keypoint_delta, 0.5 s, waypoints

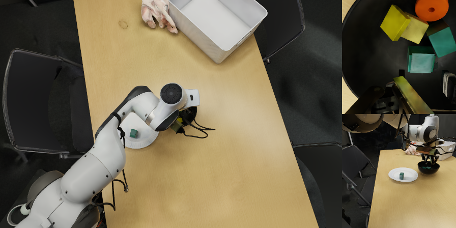R 47 1020 270, 13 98 16, -75 0 66, 48. Camera 1078, 0 98 22, 100 0 0

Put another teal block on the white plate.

R497532500499499500507500496
